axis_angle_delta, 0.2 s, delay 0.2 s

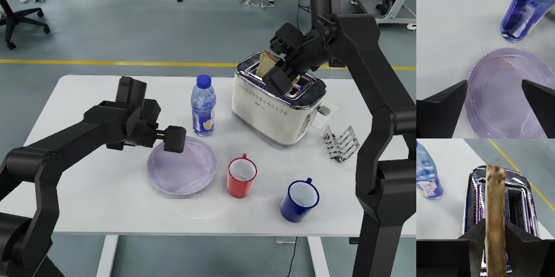R 540 -164 244, 58 28 -77, 68 -67 28, 16. L 416 147 102, 48 -28 -83, -26 -95 16, 66. Camera -25 28 669, 62 -1 -78, 0 -100 2

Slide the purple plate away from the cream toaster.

right position: 1.0 -0.2 -3.1; rotation: 0.07 0.99 -0.15 3.6; gripper: 1.5
left position: -3.0 4.6 -2.0; rotation: -0.14 0.96 0.25 25.6; gripper: 5.7
